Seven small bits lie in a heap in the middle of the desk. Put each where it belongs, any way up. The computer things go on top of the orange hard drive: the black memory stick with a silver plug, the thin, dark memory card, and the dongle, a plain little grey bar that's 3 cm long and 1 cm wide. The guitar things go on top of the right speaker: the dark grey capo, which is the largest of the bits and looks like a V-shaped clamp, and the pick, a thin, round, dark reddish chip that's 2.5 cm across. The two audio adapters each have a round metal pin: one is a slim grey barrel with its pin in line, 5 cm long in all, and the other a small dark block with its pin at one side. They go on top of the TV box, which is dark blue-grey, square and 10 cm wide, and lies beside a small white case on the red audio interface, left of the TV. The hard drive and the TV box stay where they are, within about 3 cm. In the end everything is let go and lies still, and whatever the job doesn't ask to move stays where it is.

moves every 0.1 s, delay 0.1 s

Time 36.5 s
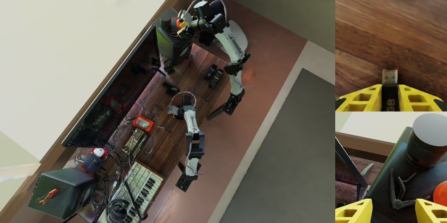C578 R520723417427563528533497594041 L516812309459591507522502598014

R499502500 L499461509511500500490
R499503500 L499458509512500500490
R499503501 L504462503506500500490
R499503501 L508467499502500500490
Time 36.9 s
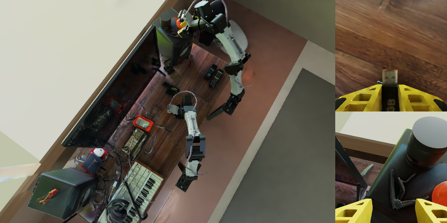C578 R520722416427563528533496594041 L516804311459590513522496598014

R499503500 L510471498500500500490
R499503500 L508473500
R499503501 L506475501502499500490
R499503500 L505476499
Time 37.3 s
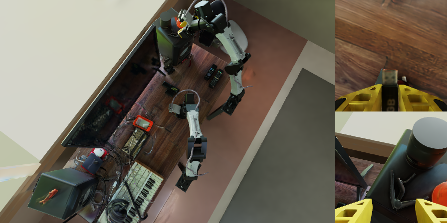C578 R520722416427563528533496594041 L519801309459591509522501597014

R499503500 L505477501503499500490
R499503500 L505479500502499500490
R499503500 L504478500502499500490
R499503500 L504480501502499500490
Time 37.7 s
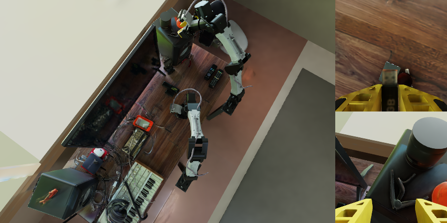C578 R520722416427563528533496594041 L521797308460591506522503597014

R499503500 L502484501
R500503500 L501486501503499501490
R500503501 L500489501
L500489501
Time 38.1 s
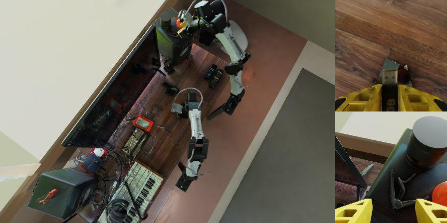C578 R520723416427563528533496594041 L522796308460591506522504598014

L499489501
L499489501
L499490501
L499491501
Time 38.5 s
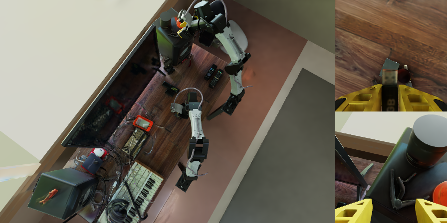C578 R520723416427563527533497594041 L522796308459591506521504598014

L499491501
L500493500
L500496500
hold
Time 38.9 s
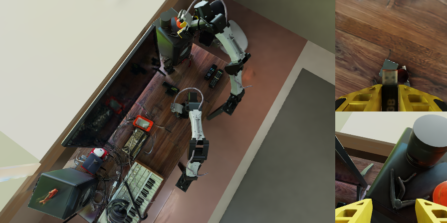C578 R520723416427563527533497594041 L522793308459591507521502598014

hold
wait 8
L487499496499502499490
L474497493499504499490
L462496489499505499490
